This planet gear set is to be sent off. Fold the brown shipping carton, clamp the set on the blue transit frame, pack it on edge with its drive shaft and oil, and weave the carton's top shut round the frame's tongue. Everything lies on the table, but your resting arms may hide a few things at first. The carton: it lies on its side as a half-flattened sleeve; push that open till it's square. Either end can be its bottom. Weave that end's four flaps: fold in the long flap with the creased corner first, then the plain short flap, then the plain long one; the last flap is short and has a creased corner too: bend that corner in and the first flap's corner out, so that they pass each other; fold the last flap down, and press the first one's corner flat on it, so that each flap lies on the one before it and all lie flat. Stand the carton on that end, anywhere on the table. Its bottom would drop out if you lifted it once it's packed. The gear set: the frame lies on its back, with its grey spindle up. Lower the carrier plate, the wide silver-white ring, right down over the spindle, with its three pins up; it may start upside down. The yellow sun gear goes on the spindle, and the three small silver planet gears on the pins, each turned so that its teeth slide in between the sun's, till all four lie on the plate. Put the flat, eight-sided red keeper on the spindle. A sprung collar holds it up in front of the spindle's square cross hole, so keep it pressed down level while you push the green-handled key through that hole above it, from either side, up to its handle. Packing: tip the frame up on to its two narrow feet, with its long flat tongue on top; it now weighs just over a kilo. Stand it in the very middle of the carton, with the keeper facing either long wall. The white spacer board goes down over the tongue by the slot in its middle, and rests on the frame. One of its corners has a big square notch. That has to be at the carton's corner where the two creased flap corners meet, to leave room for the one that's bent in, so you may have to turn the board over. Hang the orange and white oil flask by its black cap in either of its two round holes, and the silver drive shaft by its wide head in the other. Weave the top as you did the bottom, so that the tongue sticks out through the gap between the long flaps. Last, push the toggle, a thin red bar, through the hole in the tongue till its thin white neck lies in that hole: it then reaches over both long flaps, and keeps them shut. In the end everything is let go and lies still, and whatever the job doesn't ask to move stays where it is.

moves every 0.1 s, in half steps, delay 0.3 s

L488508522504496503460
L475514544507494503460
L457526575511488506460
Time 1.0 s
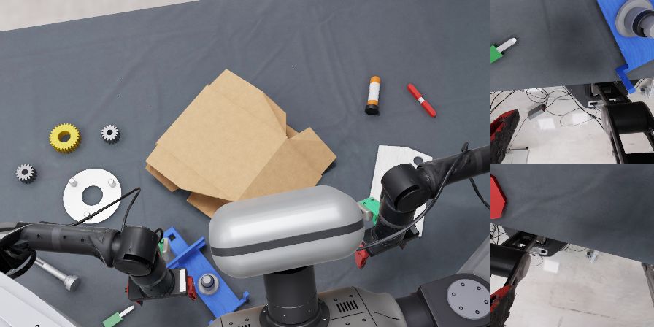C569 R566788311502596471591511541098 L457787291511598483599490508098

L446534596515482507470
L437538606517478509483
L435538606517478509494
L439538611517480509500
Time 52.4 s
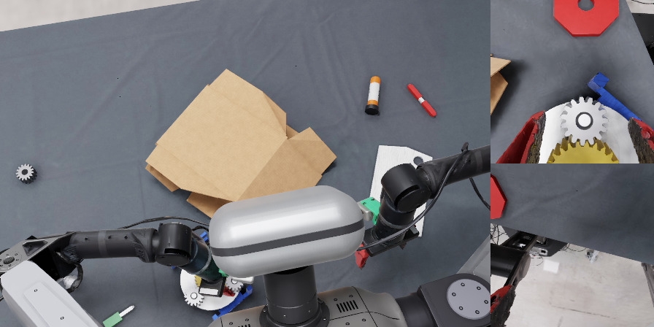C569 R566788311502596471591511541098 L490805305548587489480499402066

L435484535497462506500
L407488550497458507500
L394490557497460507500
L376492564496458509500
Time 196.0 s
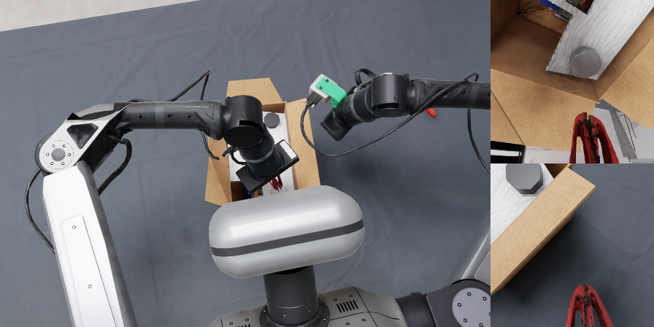C569 R541771380469591526564500577000 L511761340529595490589477540000

L486488479534576492500
R484502501500502498500 L484490477534574494500
R467502502 L484492477534570494500
R454490497 L486492475534572494500
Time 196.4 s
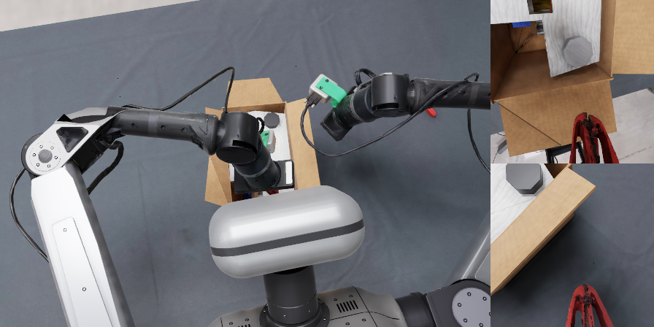C569 R541771380469591526564500577000 L509759335531595496594469483000

R454480497 L486494475532572494500
R445466498 L486496475531570496500
R437458498 L486498475531566496500
R429468497 L490500476525556495500
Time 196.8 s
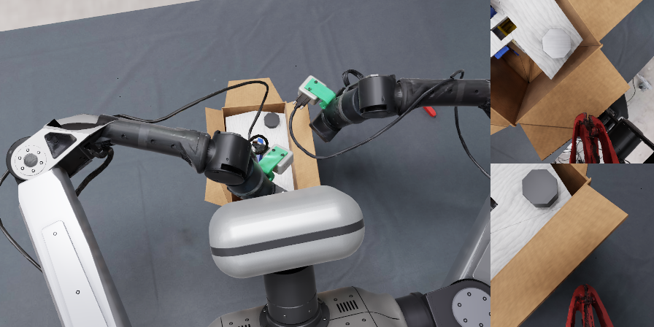C569 R534770379469591526564500577000 L507758329533594500572474436000

R429480497504500501500 L490502480521548496500
R456492498 L493504484517540495500
R480494500 L494504487515534497500
R495494503 L496504489513524496500
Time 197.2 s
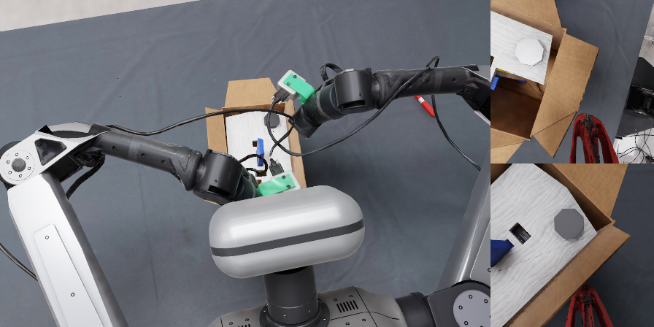C569 R522765378470592527565499576000 L505758323537593502530490405000

R497494504 L497502493511518498500
R497494504 L498500498504510499500
R497496504
R497496504
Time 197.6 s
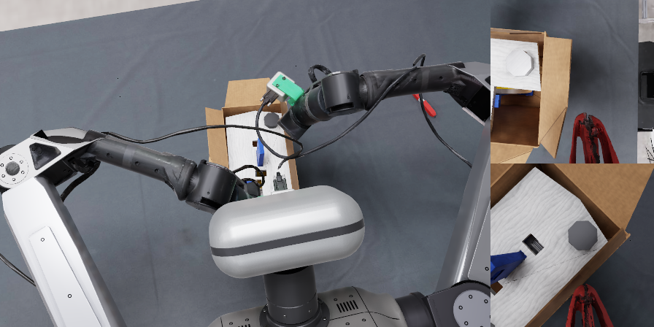C569 R520765378470591527564498577000 L504759321539592503510498401000

hold
hold
hold
hold
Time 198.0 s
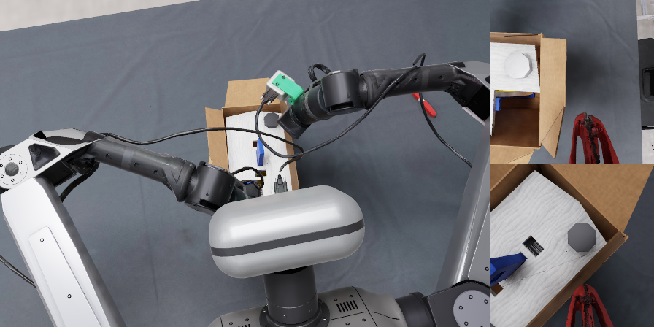C569 R519764378470591528564498576000 L504759321539592503509499400000

R498502500 L485516491
R494502499 L470532484
R494502499 L466538484
R496502499 L472532489
L488522508
L500516522
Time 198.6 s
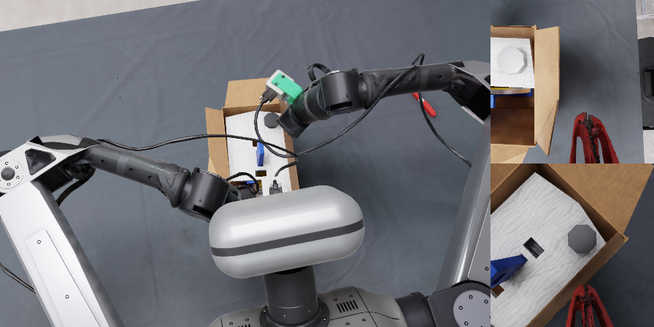C569 R519764378470591528565498576000 L501762319540592503508499400000

L498504542
L492496553
L487492559
L484492562
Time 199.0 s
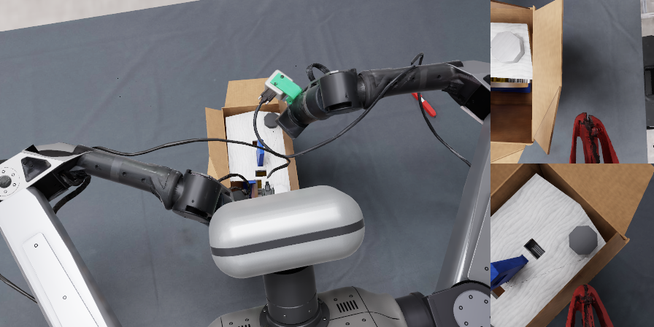C569 R519764378470591528565498576000 L499766322540592502508499400000

L481496559
L478500555
L487508546
L497514538
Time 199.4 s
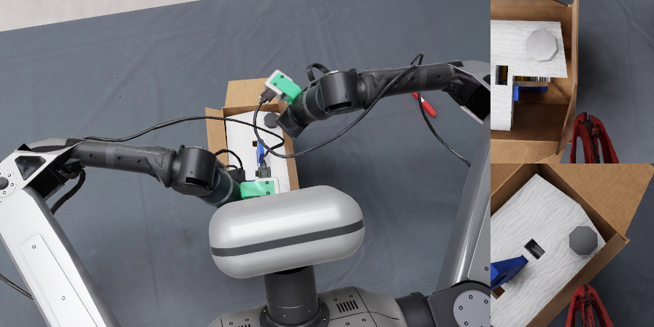C569 R519764378470591528565498576000 L496766333539592501507498400000

L514526521
L529532509
L525524498
L515512495
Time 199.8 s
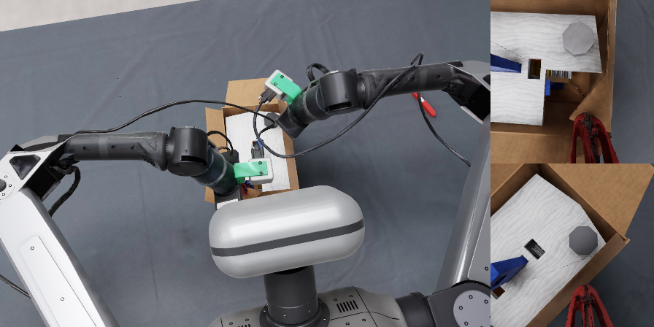C569 R519764378470591528564498576000 L495767341540592503510499400000

L493484495
L478462496
L480444500
L486436512
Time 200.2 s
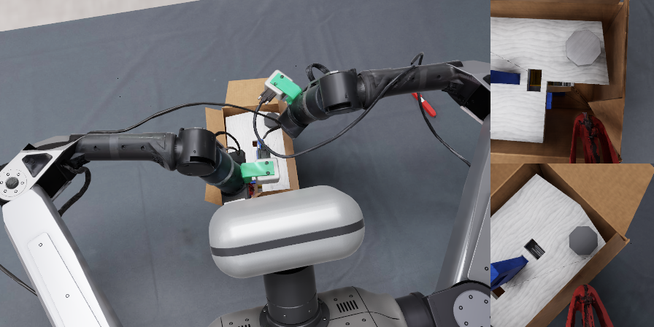C569 R519764378470591528564498576000 L498770341540592502509498400000

L494458511
L499480508
L499494504
hold
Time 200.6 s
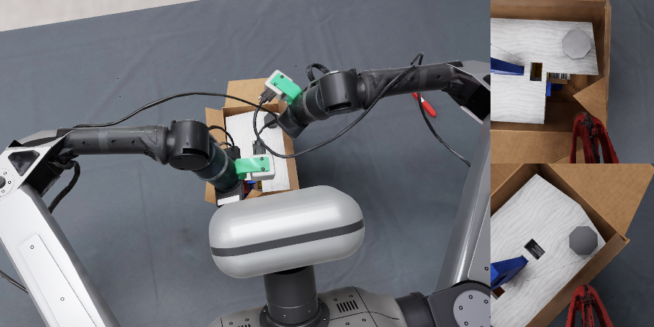C569 R519764378470591528564498576000 L495761341539592502509498400000

hold
hold
hold
R527498499 L489478514502496500500
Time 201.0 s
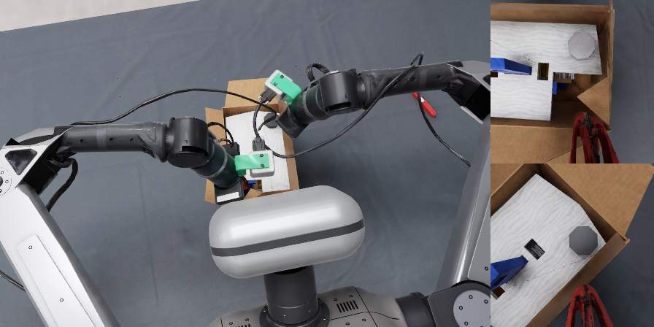C569 R519764378470591528565498576000 L495760341539592502509499400000

R551498499498498502500 L478458529502492500500
R570496505 L460446553502486500500
R577494512 L446442569504484501500
R547494509 L439462576502482500500
R521496506 L437482576502482500500
R506494503 L437512574500482500500
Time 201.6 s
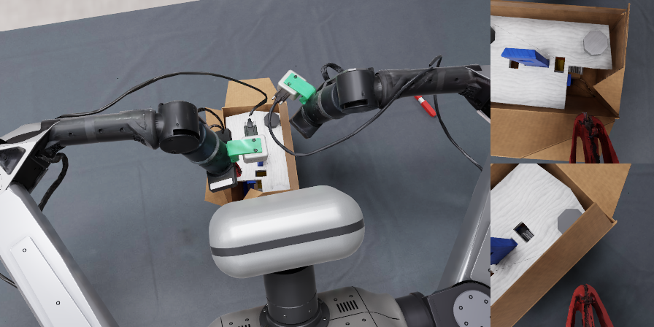C569 R528764378468591526563500578000 L489752349540592504515498401000

R504494501 L438532570500484500500
R504494501 L443562565498484500500
R502496500 L448582561498484498500
L459590543496486497500
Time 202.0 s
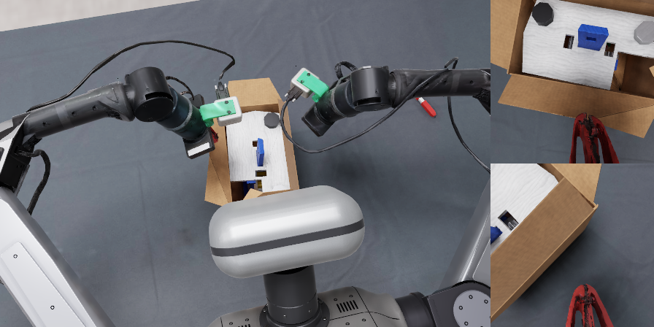C569 R531764379469591526564500576000 L478751364539591511525500403000

L470586531496488499500
L491558515498494500500
L511534506
L532508504
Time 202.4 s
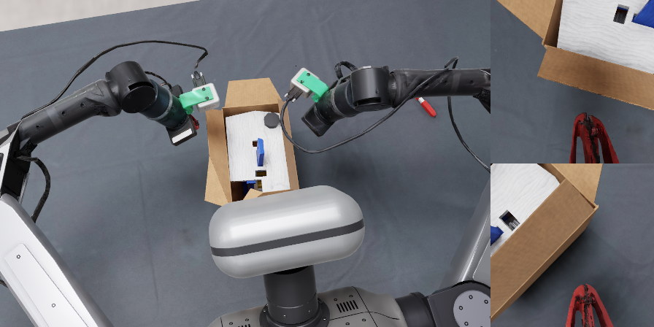C569 R531764379469591526564500577000 L469765374538591514535500406000

L546492506
L562480505
L568472507
L578478508
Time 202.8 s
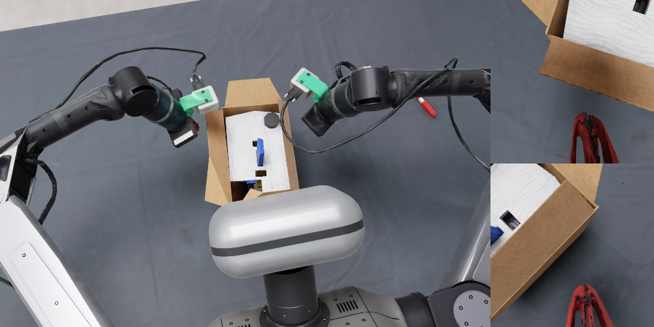C569 R531764379469591526564500577000 L472769375539591513536498407000

L584488509
L582514505
L579534501
L566548496
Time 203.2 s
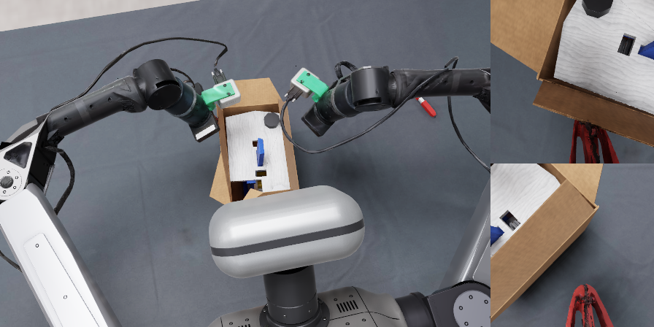C569 R531764379469591526564500577000 L484766377538591514537498407000

L554560494
L534542492
L520524490
L512510492
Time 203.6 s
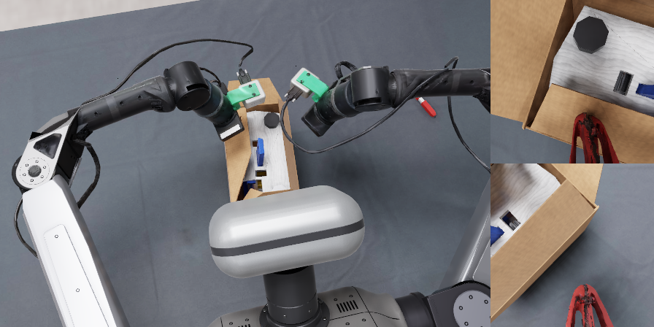C569 R531764379469591526564500577000 L493772379537591516536501407000

L507506495
L507506495
L507506495
L505506495
